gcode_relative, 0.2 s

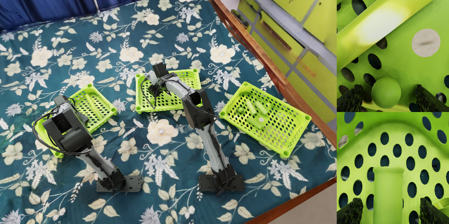R 509 88 26, 36 42 -83, 76 -65 0, 56. L 277 462 16, 9 16 -98, 87 -50 0, 55. Camera -154 -15 966, 48 2 -88, 0 -100 -2

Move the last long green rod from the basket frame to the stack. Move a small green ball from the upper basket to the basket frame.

T1 G91 G1 X-0.1 Y0.2 Z-0.5 A0.0 B0.0 C0.0 S57.1
T2 G91 G1 X-0.5 Y0.0 Z-0.4 A0.0 B0.0 C0.0 S55.5
